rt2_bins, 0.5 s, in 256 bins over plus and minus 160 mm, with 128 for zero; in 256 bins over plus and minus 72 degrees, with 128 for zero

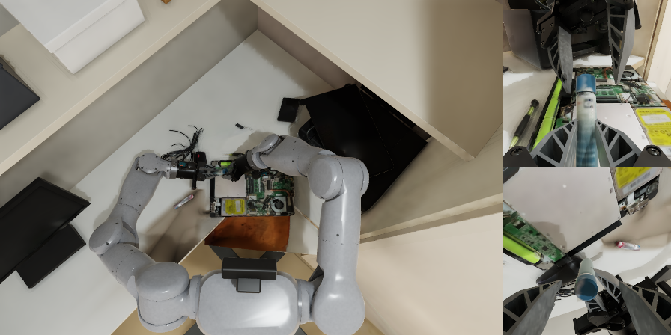R 410 100 117, -9 70 -71, -85 32 42, 52. L 412 138 83, 5 -95 -31, -100 -5 0, 14. Camera 67 0 1232, 31 1 -95, 4 -100 1

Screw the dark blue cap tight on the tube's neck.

0 131 129 127 132 127 130 94 129 128 129 127 131 130 255
